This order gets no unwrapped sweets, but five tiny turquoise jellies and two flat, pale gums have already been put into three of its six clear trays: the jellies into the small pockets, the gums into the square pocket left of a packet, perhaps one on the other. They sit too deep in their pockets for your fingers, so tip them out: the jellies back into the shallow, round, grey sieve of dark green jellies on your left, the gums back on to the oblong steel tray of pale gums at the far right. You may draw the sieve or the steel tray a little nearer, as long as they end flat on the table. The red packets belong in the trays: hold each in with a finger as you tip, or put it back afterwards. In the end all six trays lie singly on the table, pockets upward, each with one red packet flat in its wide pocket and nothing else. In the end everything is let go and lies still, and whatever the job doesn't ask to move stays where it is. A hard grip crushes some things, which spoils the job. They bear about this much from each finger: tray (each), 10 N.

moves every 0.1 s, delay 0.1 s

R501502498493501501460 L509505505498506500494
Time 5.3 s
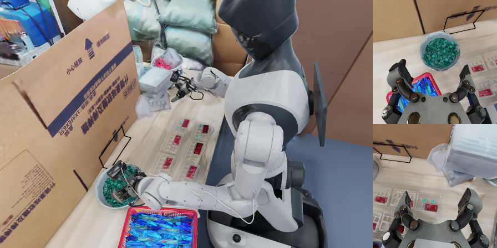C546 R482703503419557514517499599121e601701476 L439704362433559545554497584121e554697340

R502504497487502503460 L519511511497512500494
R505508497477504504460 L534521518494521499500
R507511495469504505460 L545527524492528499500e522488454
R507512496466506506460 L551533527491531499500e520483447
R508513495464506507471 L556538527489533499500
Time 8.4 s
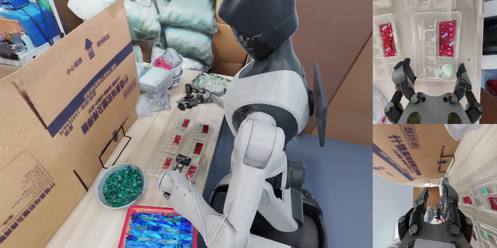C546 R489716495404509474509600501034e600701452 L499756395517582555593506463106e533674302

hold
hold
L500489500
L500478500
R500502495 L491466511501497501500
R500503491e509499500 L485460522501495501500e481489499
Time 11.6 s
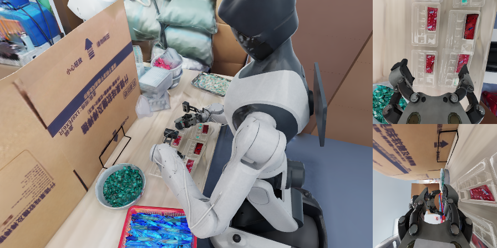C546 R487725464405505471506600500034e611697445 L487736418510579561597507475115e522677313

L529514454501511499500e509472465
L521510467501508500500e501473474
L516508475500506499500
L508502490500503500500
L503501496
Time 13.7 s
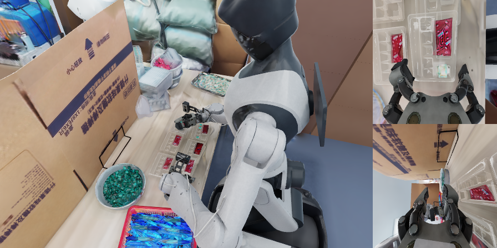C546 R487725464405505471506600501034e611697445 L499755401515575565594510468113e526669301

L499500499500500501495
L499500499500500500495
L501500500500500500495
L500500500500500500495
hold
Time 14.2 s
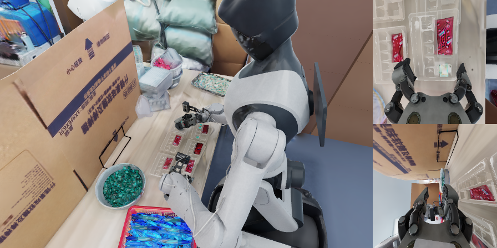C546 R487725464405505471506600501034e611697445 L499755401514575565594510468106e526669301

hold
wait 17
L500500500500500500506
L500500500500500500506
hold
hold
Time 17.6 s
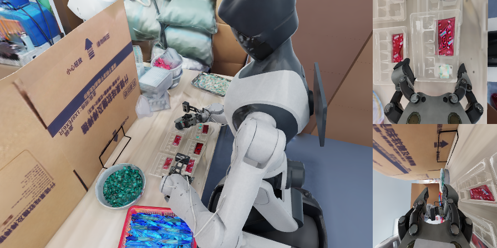C546 R487725464405505471506600501034e611697445 L499755402514573567595510470107e527669301

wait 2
L500489500
L500479500
L493464506500499501500
L486456511499497500500
L469460526498492501500
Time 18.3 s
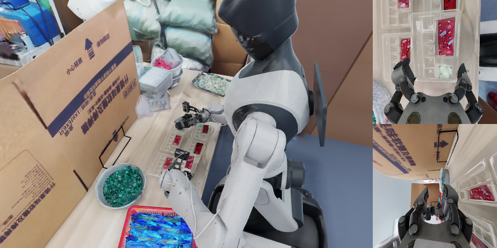C546 R487725464405505471506600501034e611697445 L497746403513574567596509472107e525667301

L457472537496489501500
L455475545497488500500
L453476545497488500500
L457478548497488501500
L462479553497489501500
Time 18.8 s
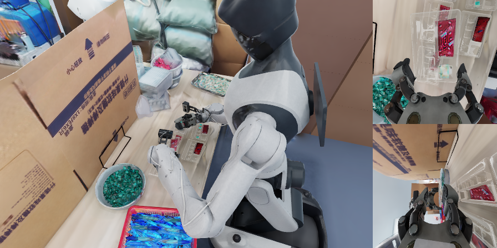C546 R487725464405505471506600501034e611697445 L477733422500579561599507491107e516673315

L477484555498492500500
L487488554498494500500
L496494540499496499500e494509540
L500496528e499507527
L500500512
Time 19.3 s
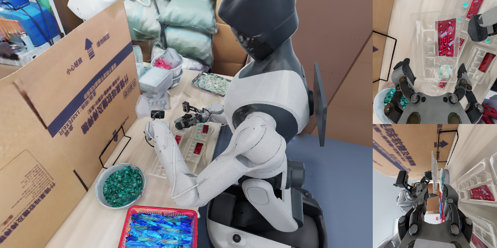C546 R487725464405505471506600501034e611697445 L468727445493581558600507503107e508678337

L499500503
hold
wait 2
R492500497
R483501495
R474500492
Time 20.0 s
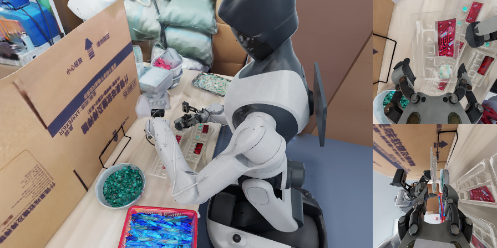C546 R485726463405506471506600501034e610697446 L469727448493581558600506504107e508679340

R470499490e483507512
R474498491500500501495e486507514
R480500492501499501495
R489500497501499500495
R496499499500499500495
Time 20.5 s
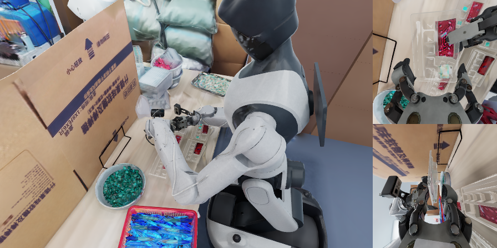C546 R474726460404505471505600501030e603700449 L468727448493581558600506504107e508679340

R499499500500500500495
R500500500500500500495
R500500500500500500495
R500499500500500500495
R500499500500500500495
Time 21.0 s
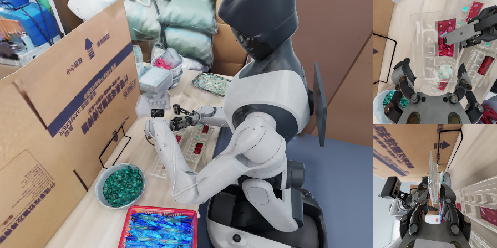C546 R473726460405505471505600501022e602700449 L468727448493581558600506504107e508679340

R500500500500500500495
R500500500500500500495
R500500500500500500495
R500500500500500500495
R500500500500500500495
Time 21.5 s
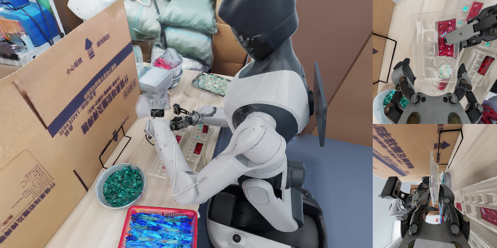C546 R473726460405505471505600501015e602700449 L468727447493581558600506504107e508679340

R500500500500500500495 L500500500499500500514
R500500500500500500508 L500500500499500500510
L501500501500500500506
L502500501
L502500501
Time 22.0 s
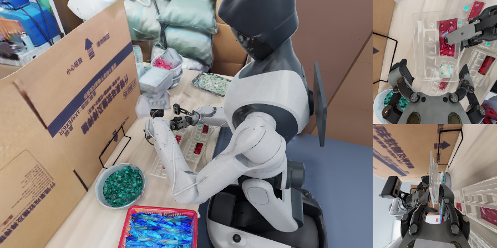C546 R473726460405505471505600501015e602700450 L468727447492581557600507504117e508679340

L502500501
R499501512
R499501523
R503500544502503499500
R509499557503506499500
R523494563506512498500
R534491560508517497500
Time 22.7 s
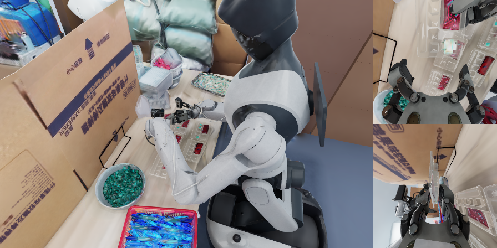C546 R474726474404507474507600502015e602701455 L468727448492581558600506504117e508679340

R541491556508518497500
R543491554507519496500
R544491555508519496500
R543490555508519496500
R543492556508518495500
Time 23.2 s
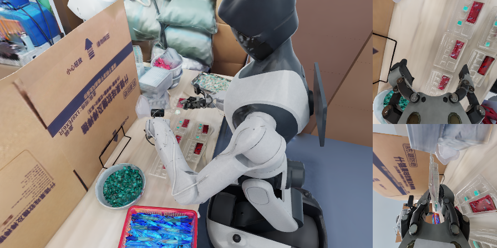C546 R496721506402515511516598513015e616696450 L468727448492581558600506504117e508679340

R542491555508517494500
R542493556509516493500
R541493557509515493500
R540495558508514492500e511498512
R539495559509512491500e510500517
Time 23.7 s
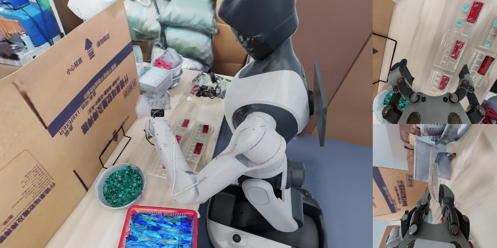C546 R518717534412522541532593520015e622693449 L468727448492581558600506504117e508679340

R538496559509510489500
R538498560509510488500
R536497561509509487500
R535498562508508487500
R535498562508507487500
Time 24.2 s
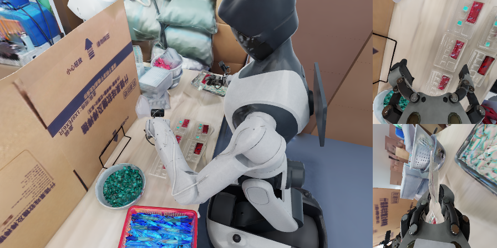C546 R536717561425531558553582524015e626693459 L468727448492581558600506504117e508679340

R535499562508507486500
R535499561508507486500
R534498561508507486500e496498536
R533498558507507487500e494497534
R530497555507507488500
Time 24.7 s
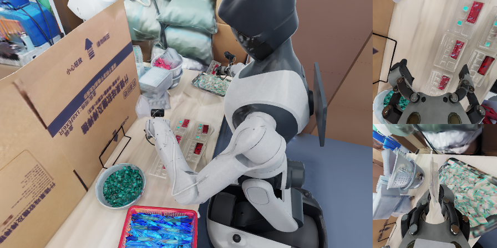C546 R556717593444541573576560525015e627692478 L468727448492581558600506504117e508679340

R522498540505505491500
R514497528504503494500
R507498514502501497500
R502498505
hold
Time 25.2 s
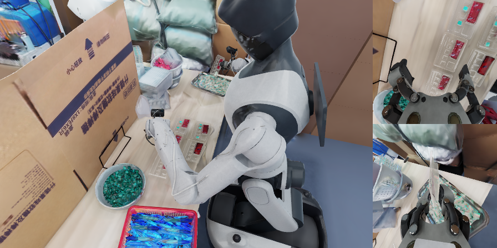C546 R565717608454542578584548524015e626690488 L468727448492581558600506504117e508679340

hold
hold
hold
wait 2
R498500499503498495500
R497501497506495490500
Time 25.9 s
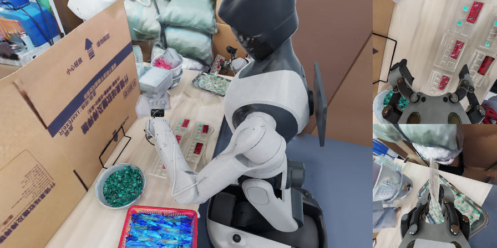C546 R565717608454542579585547524015e627689488 L468727448492581558600506504117e508679340

R493502493511489482500
R491502492515486476500
R488503490517484472500
R486503489517484471500
R483503487517483470500
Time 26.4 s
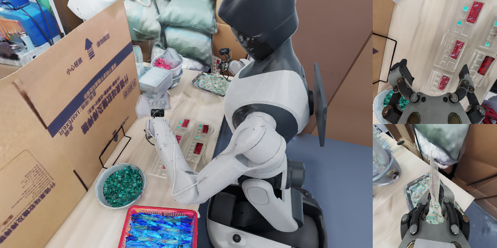C546 R560717606454541579587504549015e634683492 L468727448492581558600506504117e508679340

R481502486518483470500
R482503485517484472500
R483505485515485474500
R488505489511489481500
R491504492507492488500e500493508
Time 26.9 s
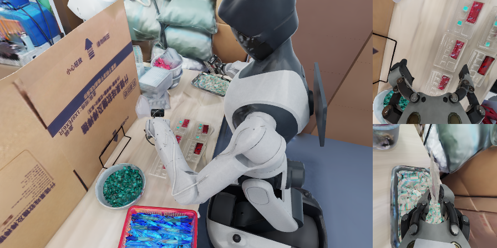C546 R552718600454541579560450562015e639673501 L468727448492581558600506504117e508679340

R496503496503496494500e500499502
R498502498
hold
hold
hold
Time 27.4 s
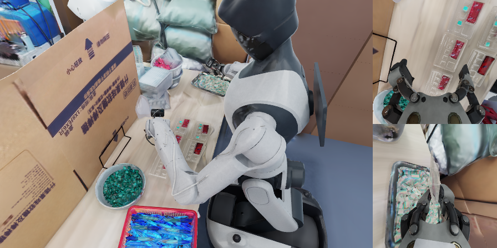C546 R550719598453542578553443563015e639672502 L468727448492581558600506504117e508679340

hold
R503499501497503505500
R506497504494506509500
R511495508490510517500
R514493511486513524500
R519494513484516527500
R520494513484516528500
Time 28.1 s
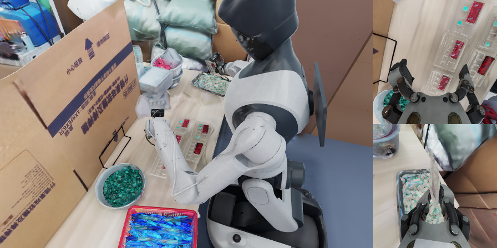C546 R555717601453542578574471561015e637677497 L468727448492581558600506504117e508679340

R520497511483516529500
R522498510482517529500
R517498503482516529500
R513498497482514529500
R495499475484507526500
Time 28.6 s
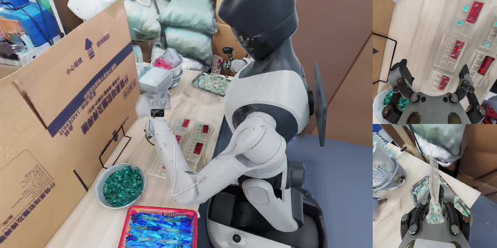C546 R563715605452542577587532537015e631687487 L468727448492581558600506504117e508679340

R479498457487502523500
R468500445489497519500e487516458
R466501443491495515500e488512459
R464500442492494515500
R464500442492493515500
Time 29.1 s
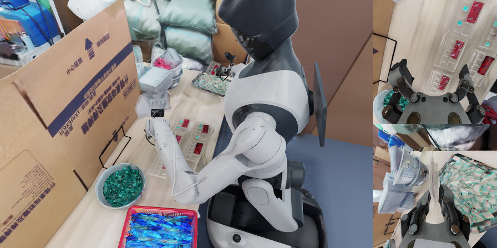C546 R551715582437537568569567528015e625694470 L468727448492581558600506504117e508679340

R465501442492493514500
R466501442492494513500
R465501442491493513500
R464502442491492513500
R464503442491491511500e492497472
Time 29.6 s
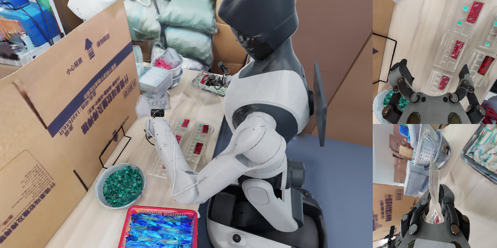C546 R531715554420528554547585525015e621695453 L468727448492581558600506504117e508679340

R464504442491490510500
R463504444491489510500
R462506444491488509500
R461508444491486507500e501500501
R461508445491485506500e502502509
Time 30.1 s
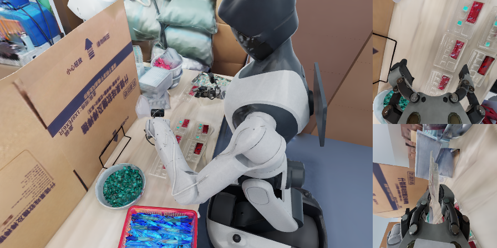C546 R512717526407519533526595519015e617694444 L468727448492581558600506504117e508679340

R461509445492484505500
R460510446491483504500
R459509447492482504500
R460509448492482504500
R460509447492482504500
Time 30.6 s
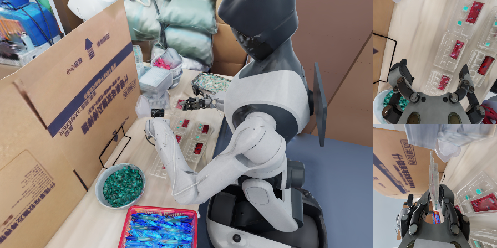C546 R491722498401514501514599511015e613697449 L468727448492581558600506504117e508679340

R459508447492481504500
R465506449493484504500
R471505452495488503500
R483502454497492501500
R492499456498496501500
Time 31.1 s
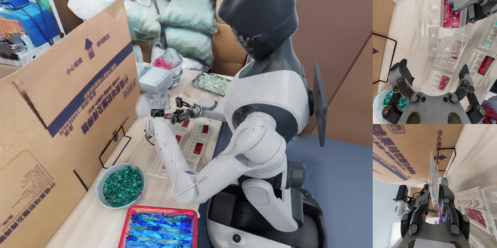C546 R475726475404507474506600502015e601701455 L468727448492581558600506504117e508679340

R498498465 L500500500500500500495
R502499472e509497493 L500500500500500500495
R502499486e507499500 L500500500500500500495
R502500494 L500500500500500500495
L500500500500500500495
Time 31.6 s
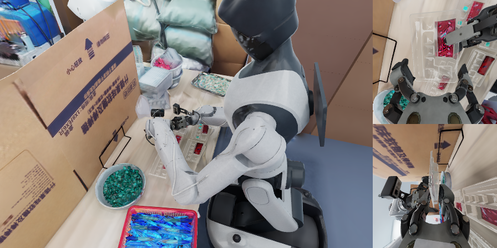C546 R472726460405505470505600501015e602700450 L468727448492581558600506504112e508679340

L500500500500500500495
L500500500500500500495
hold
hold
hold
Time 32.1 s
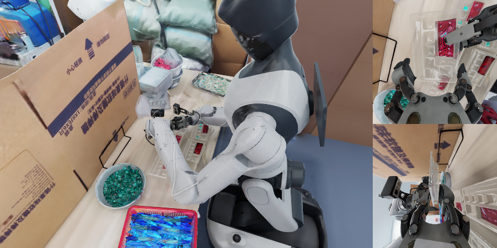C546 R473726460405505471505600501015e603700450 L468727447492581558600507504107e508679340

R500500500500500500519
R500500500500500500519
R500500500500500500512
hold
hold
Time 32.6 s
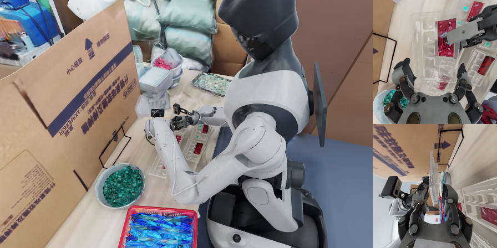C546 R473726460405505471505600501033e603700450 L468727447492581558600506504107e508679340

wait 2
R510500503
R520500507
R533498519
R541496528
R530491546501502498500 L505503491500502500500
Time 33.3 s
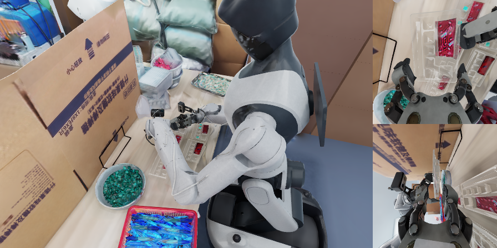C546 R482724464405504470505600500033e609699452 L468727447492581558600506504107e508679339

R515487558502502497500 L510506482500504500500
R505482560503502499500 L518512465499506500500
R503483556502502499500 L525515455499509500500
R502487540 L529518447499510500500
R501491528 L530518444500511500500
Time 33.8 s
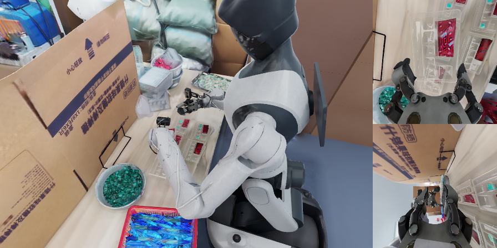C546 R489718489404508473508600500033e613699462 L477731433499581558599507492107e513677326

R500496513 L530519442500511500500
R500499506 L530520441499510500500
L531519442498511500500
L531519443499511500500
L523523455499508500500
